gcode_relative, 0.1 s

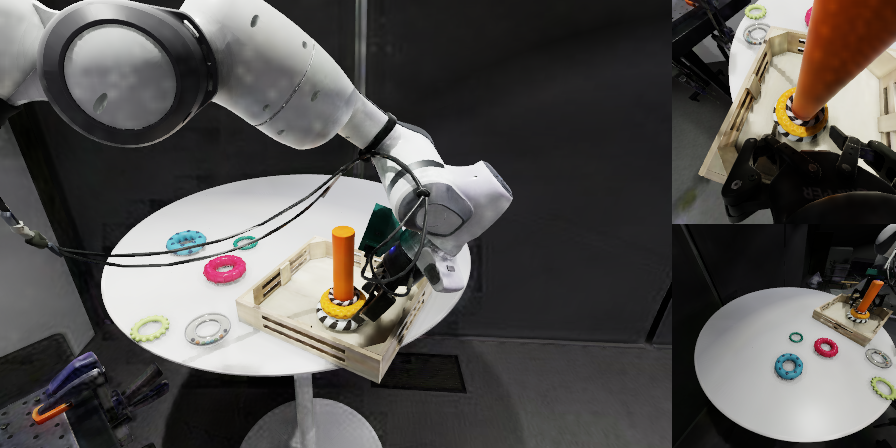R 620 -90 34, -31 50 -81, 86 51 -1, 88. Camera 184 -484 528, 61 64 -48, 72 -69 -1

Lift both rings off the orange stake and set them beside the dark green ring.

G91 G1 X0.0 Y-0.3 Z-0.7
